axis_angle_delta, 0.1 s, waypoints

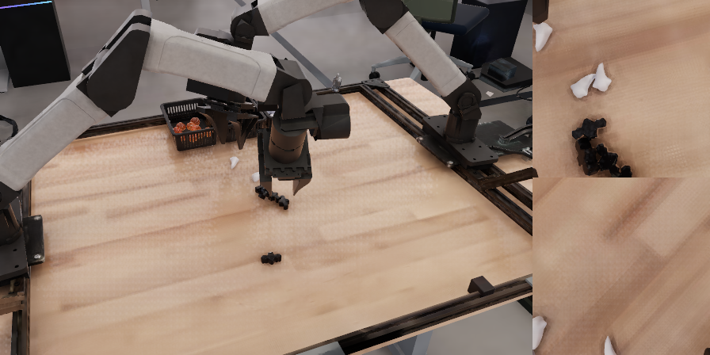R 144 12 54, -26 32 -91, 74 67 2, 40. L -44 -26 44, 52 -14 -84, -28 -96 -1, 41. Camera -727 264 595, 77 -29 -57, -35 -94 0

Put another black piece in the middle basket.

right position: -0.2 -0.3 -3.0; rotation: -0.52 0.02 -0.85 1.6; gripper: 4.1
left position: -0.2 -0.3 -2.0; rotation: -0.51 0.27 -0.82 1.6; gripper: 4.2
